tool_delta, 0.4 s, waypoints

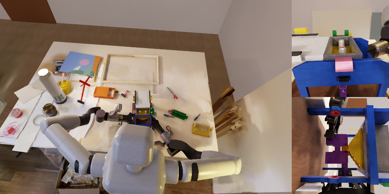R 66 1081 572, -56 0 83, 0 -100 0, 12. L -27 1113 577, 96 26 4, 4 1 -100, 14. Camera 1152, 2 82 57, 100 -3 0

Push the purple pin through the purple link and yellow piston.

R502500501500501500515 L500500500500499499520
